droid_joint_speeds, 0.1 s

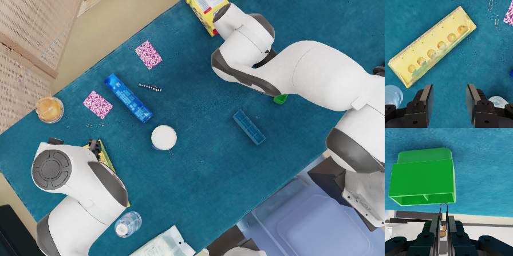R joints 30 37 -20 -105 1 87 -58, 403 -201 87, -76 -29 -58, 35 -94 1, 7. L joints -22 -6 37 -127 6 125 -73, 504 398 278, 4 4 -100, 64 -77 0, 32. Camera 362 183 1224, 8 -5 -100, -57 -82 -1

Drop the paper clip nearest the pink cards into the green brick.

[0.00, 0.00, 0.00, 0.00, 0.00, 0.00, 0.00, 1.00, 0.00, 0.00, 0.00, 0.00, 0.00, 0.00, 0.00, 0.62]
